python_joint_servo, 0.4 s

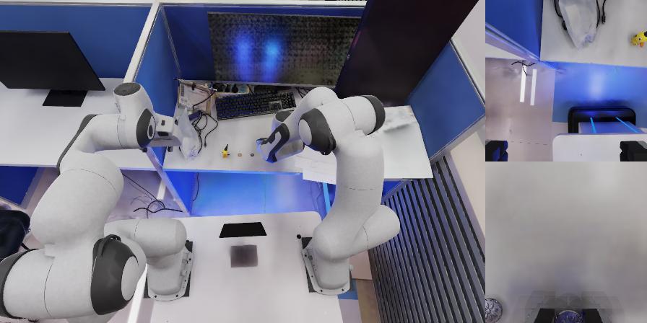R joints 17 31 1 -134 -3 166 65, 474 -161 20, 0 0 -100, -1 -100 0, 17. L joints 1 -40 -1 -157 0 115 46, 319 314 327, -5 0 -100, 0 -100 0, 77. Camera -186 16 1115, 49 -1 -87, -3 -100 -1
right.servo_j([0.288, 0.547, 0.009, -2.347, -0.044, 2.891, 1.140])
right.gripper.move(0.017)
left.servo_j([0.019, -0.690, -0.016, -2.740, -0.004, 2.002, 0.804])
left.gripper.move(0.077)

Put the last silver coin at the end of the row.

right.servo_j([0.275, 0.575, 0.019, -2.329, -0.040, 2.906, 1.121])
right.gripper.move(0.013)
left.gripper.move(0.078)
